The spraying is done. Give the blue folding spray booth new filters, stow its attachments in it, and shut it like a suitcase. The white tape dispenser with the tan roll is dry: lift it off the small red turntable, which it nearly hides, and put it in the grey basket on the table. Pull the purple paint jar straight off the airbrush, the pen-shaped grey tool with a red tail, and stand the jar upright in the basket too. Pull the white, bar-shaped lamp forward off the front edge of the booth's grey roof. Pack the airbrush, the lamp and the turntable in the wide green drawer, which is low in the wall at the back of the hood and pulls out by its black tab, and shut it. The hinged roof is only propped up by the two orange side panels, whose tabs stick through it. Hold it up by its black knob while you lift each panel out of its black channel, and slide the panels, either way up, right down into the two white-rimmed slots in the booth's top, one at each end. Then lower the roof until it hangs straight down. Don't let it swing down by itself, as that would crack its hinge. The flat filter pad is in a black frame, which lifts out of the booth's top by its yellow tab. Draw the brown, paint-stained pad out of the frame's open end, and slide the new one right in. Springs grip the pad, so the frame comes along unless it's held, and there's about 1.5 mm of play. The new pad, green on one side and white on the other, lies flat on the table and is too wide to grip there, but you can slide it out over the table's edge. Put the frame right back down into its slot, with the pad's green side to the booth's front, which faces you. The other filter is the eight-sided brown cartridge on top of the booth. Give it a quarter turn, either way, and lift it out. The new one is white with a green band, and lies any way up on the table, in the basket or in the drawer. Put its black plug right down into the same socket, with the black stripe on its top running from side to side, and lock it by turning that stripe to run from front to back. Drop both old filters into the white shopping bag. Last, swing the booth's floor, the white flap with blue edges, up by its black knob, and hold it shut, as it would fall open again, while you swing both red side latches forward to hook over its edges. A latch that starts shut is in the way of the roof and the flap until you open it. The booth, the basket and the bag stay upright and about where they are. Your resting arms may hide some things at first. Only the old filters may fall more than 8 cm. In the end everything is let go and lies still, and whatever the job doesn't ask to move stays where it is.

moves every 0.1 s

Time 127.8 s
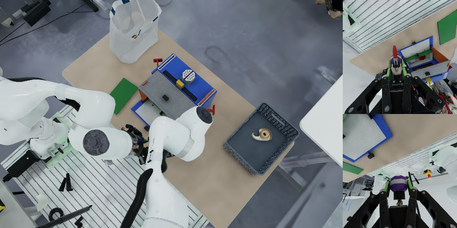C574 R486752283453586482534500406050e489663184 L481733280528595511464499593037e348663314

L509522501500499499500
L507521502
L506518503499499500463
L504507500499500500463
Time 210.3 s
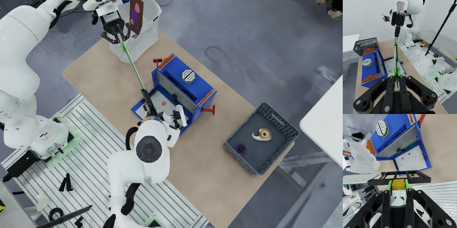C574 R487724313501584554539549422035e488664161 L457706375538547421410501457006e366670333

L502503495
L503504494
L503504494
L502503495
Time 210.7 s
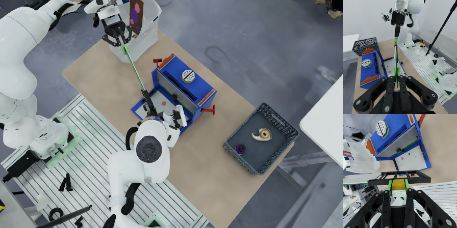C574 R487724313501584554539549422035e488664161 L458708373538547421410501457006e364669332

L502502495
L502501497
hold
hold
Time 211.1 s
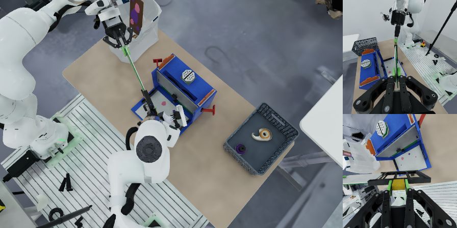C574 R487724313501584554539549422035e488664161 L459708372538547421410501457006e363669331

hold
L505505490
L510511480
L513516473
L511515475
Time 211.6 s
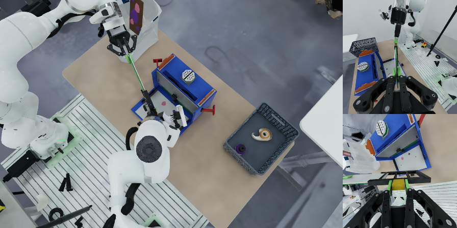C574 R487724313501584554539549422035e488664161 L463713364538547420410501457006e360667329

L511515477
L512515476
R498497503 L513515471
R496496504 L515516468
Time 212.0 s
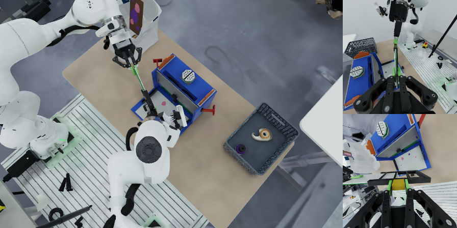C574 R487724313501584554539549422035e488664160 L468719353538547420410501457007e356666327

L512516476
L510514476
L511514476
L510512480
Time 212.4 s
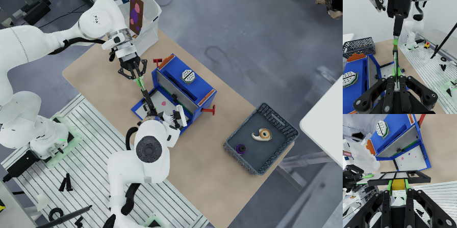C574 R487724313501584554539549422035e488664161 L472725344538547421410501457006e354665326

L508508486
L506506488
L506506489
L505505490
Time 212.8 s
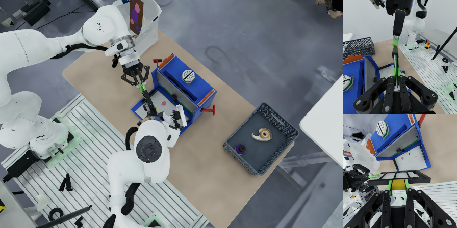C574 R487724313501584554539549422035e488664161 L475728339538547421410500457006e354665325

L504504492
L503502495
L503502494
L504503494
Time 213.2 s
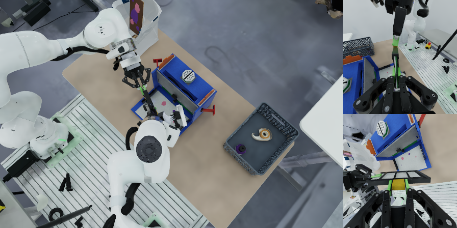C574 R487724313501584554539549422035e488664161 L476729337538548421410500457006e354665325

L504503493
L504502494
L502501496
L502500496
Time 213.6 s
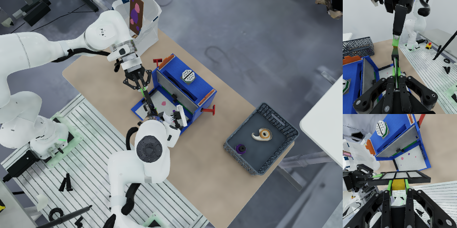C574 R487724313501584554539549422035e488664161 L476730336538548421410501457006e354665325

L502500497499500500523
L502500497499500500523
L502500497499500500521
L501501499500500500513
